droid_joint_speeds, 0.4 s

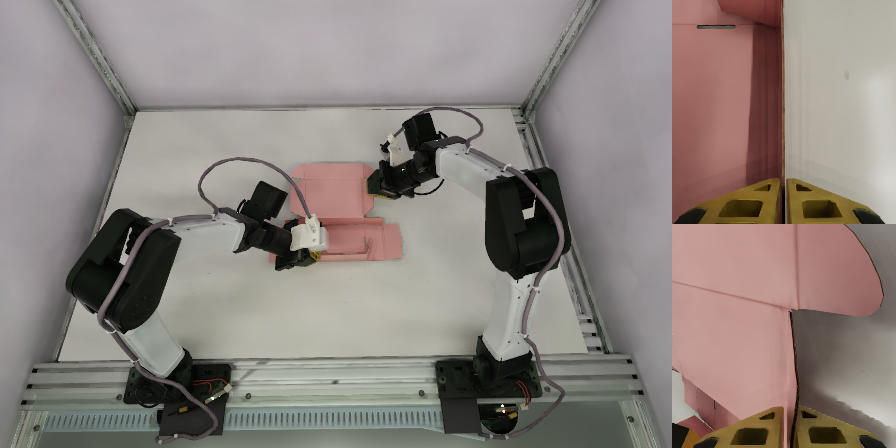R joints 15 115 81 -34 -35 17, 409 -94 75, 14 64 -75, 12 -77 -63, 1. L joints -30 101 49 -11 37 51, 263 37 36, 1 -70 -71, -100 0 0, 1. Camera -112 -5 852, 49 -1 -87, -2 -100 0

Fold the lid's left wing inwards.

[0.00, 0.00, -0.01, 0.01, 0.01, 0.01, 0.84, 0.01, 0.01, 0.04, -0.07, 0.01, 0.00, 1.00]
